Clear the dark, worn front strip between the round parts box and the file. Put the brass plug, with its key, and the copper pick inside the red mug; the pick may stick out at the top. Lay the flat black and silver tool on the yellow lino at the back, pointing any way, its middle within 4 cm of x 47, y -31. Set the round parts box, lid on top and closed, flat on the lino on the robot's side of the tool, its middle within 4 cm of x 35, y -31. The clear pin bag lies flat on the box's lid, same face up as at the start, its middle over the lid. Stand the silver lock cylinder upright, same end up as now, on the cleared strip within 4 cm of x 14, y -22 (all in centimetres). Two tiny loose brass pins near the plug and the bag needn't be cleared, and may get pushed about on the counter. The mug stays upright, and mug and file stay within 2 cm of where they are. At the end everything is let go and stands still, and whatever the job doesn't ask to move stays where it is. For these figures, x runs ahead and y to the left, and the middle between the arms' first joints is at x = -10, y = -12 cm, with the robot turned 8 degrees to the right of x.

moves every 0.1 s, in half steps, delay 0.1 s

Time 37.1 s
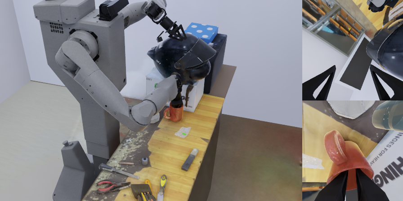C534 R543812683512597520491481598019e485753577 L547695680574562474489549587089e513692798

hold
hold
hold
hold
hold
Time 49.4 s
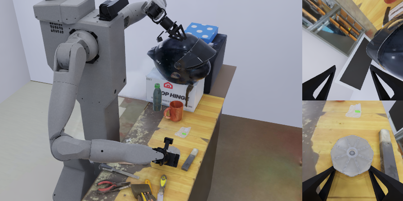C534 R527825587524572565594500466087e407768545 L547695680574562474489549586089e513692798

R501510504502498499514
R501504504502500499505
hold
hold
R499504503
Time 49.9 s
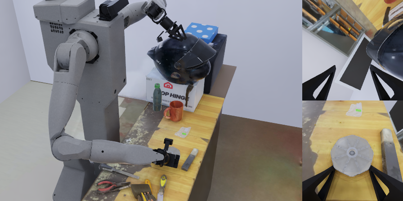C534 R527826587523572566594499467090e407768545 L547695680574562474489549586089e513692798

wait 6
R497488484
R489478468
R489458468
R487444470496498499500
R479446484492488501500
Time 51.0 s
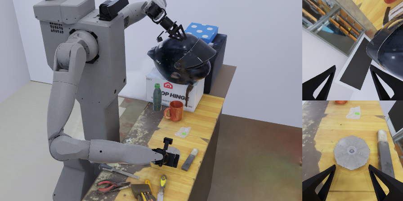C534 R526819583524572566594499466090e406765542 L547695680574562474489549586089e513692798

R471456491489478504500
R465472491484472503500
R465480491479468501500
R461486492479466501500
R460488495479466501500
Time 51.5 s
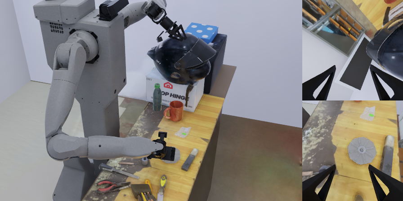C534 R515813583504581558600500494090e406758535 L547695680574562474489549586089e513692798

R462488494478466499500
R462486494480464498500
R462488494480464497500
R463490492479466495500
R460492495479466495495
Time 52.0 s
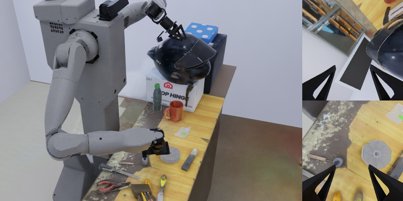C534 R505811583490590542597499525089e406752530 L547695680574562474489549586089e513692798

R459494493481466494495
R460494495481466494494e496462472
R459494493481466494500e494458470
R464490487481466490495
R468490488481466488500
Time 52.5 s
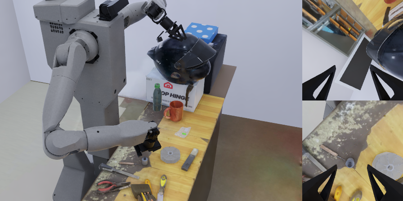C534 R496811583486596525586499550080e405746526 L547695680574562474489549586089e513692798

R459496493483466489494
R456500501486466490495
R456500496485466488493
R456504494485466488495
R453506498485466488492e470460481
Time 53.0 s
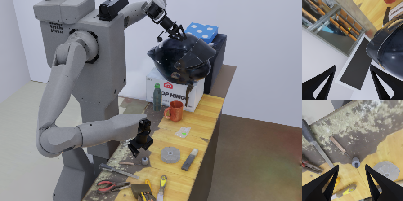C534 R487811582493599508567499574069e399740522 L547695680574562474489549586089e513692798

R454506497486466486494e468460482
R456502494488466485491
R461500491488468483494
R453506493488466485490
R447510500492466488493
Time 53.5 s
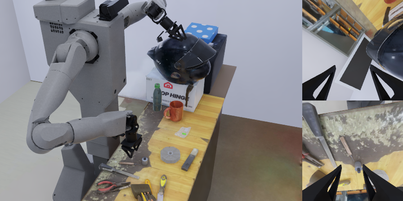C534 R478812583509600498541499591053e391731519 L547695680574562474489549586089e513692798

R450510496493466486490
R453508493492466484493
R451516494493470487490
R458520496494476489494
R471516495495484493500
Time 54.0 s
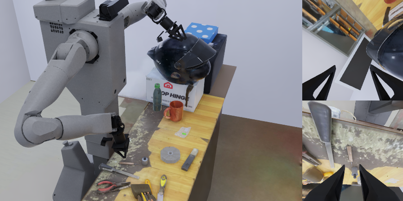C534 R469816583524597497514500599036e383721516 L547695680574562474489549586089e513692798

R482516496499492498500
R492518496
R496518495
R496516495497498499500
R494516502
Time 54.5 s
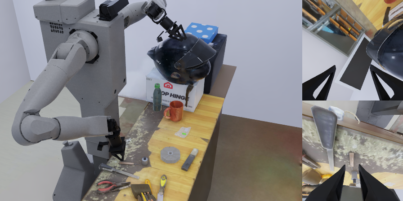C534 R467819582525597497510500599036e381720516 L547695680574562474489549586089e513692798

R494516502
R496516501500498500500
R498510501
R496506501
hold
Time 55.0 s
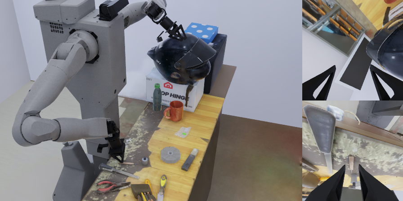C534 R466822582526597497510500600036e381721517 L547695680574562474489549586089e513692798

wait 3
R497516497
R496530495
R496528495
R498518501
R502512499
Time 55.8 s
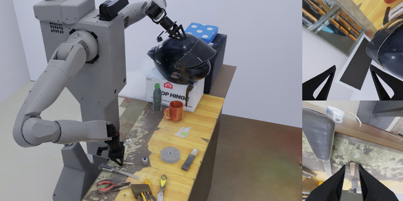C534 R465827581525597497509501600036e381723518 L547695680574562474489549586089e513692798

R501512502
R500508500500500500493
R500508500500500500493
R499508498500500500486
R499508496500500500486
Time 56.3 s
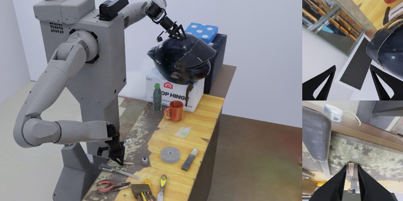C534 R466827582526597498508500600025e381723518 L547695680574562474489549586089e513692798

R496508495500502500486
R492506496500502500490
R495502493498500501491
R495502493498500501492
R496504495498500501495
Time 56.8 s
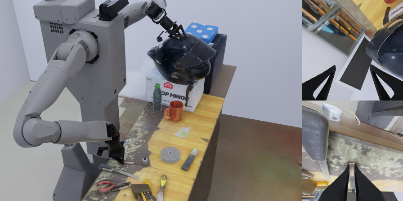C534 R466827583527596499509499600014e381723518 L547695680574562474489549586089e513692798

R496504495498500501495
R496486495
R496470495
R499452496
R501440497
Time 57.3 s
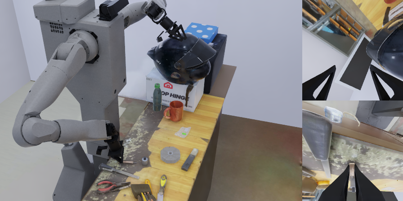C534 R464824583525597499509499600014e380721517 L547695680574562474489549586089e513692798

R504458494
R506482492
R502496495
R504498499
R502498499
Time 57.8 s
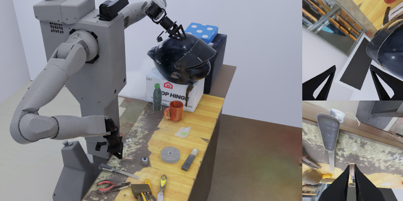C534 R464818582524597497510500600014e381719516 L547695680574562474489549586089e513692798

R502496499
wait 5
R507480508501504504490
R514462516500508506490
R532456537503514509490
R541464557505520515490
R538478554507514508490
R541480557507514508490
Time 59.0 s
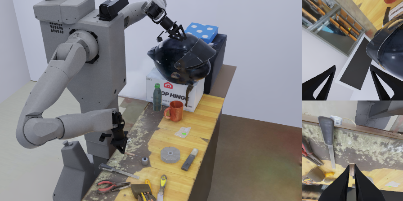C534 R470810589515599497521500598014e386727518 L547695680574562474489549586089e513692798

R537482551505518515490
R534486541505514509490
R535486541507510502490
R529486541506516511490
R540482554508522516490
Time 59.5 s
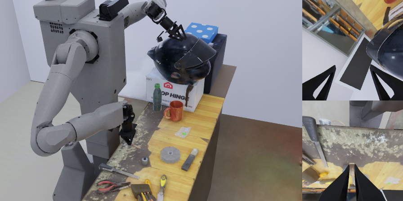C534 R474807597502600497534502594014e397742524 L547695680574562474489549586089e513692798

R550480559510520509490
R549478561510520509490
R541480557510522516490
R541484549508518512490e579518514
R545480556512518509490e586506510
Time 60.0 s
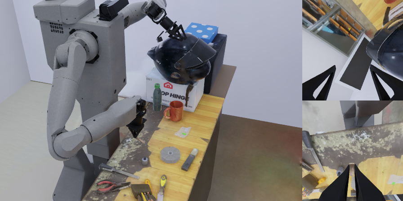C534 R485803611490599506551500586014e412755532 L547695680574562474489549586089e513692798

R548474551509524514490e589502511
R550478540507522513490
R551476554512520509490
R538480561513522512490e568502518
R531488553511518513490e566488506
